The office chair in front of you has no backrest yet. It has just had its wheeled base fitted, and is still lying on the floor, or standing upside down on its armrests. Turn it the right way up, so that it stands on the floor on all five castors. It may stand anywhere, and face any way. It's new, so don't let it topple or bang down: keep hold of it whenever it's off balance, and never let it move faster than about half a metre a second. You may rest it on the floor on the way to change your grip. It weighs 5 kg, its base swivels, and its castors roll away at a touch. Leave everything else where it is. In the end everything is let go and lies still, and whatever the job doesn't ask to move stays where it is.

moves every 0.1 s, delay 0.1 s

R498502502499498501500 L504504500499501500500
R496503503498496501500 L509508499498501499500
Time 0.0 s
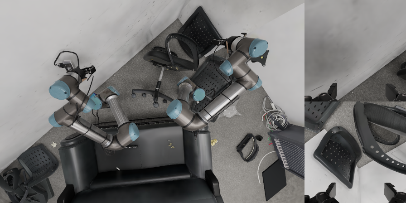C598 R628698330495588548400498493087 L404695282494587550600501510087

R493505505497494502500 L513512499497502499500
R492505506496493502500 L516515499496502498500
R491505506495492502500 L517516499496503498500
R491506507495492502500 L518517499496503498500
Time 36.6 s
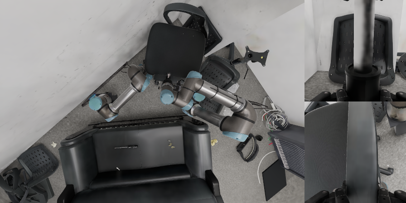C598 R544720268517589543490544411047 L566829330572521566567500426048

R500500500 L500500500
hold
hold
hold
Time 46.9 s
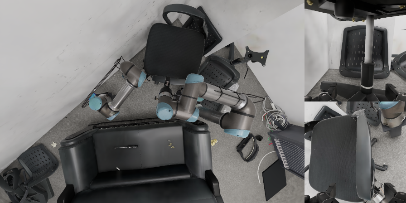C598 R536691254517588544491545411087 L526818308573519566567499426087

R499499499 L499498500
L500498501
L500498501
L500498501
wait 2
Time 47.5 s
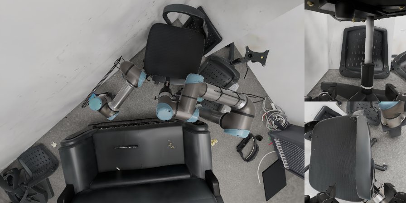C598 R536691254517588543491545411087 L525817308573519566567499426087

hold
hold
hold
hold
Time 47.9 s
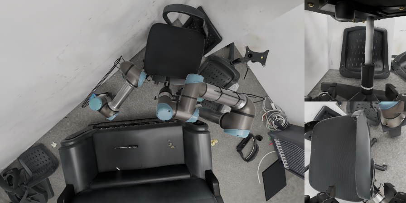C598 R536691254517588543491545411087 L525817308573518566567499426087

hold
hold
hold
hold
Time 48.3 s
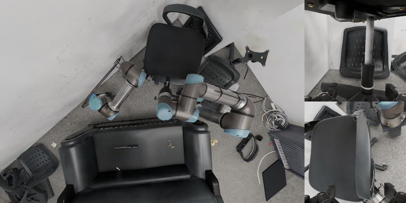C598 R536691254517588543491545411087 L525817308573518566567499426087

hold
hold
hold
hold
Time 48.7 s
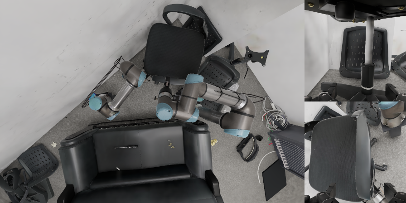C598 R536691254517588543491545411087 L525817308573518566567499426087

done
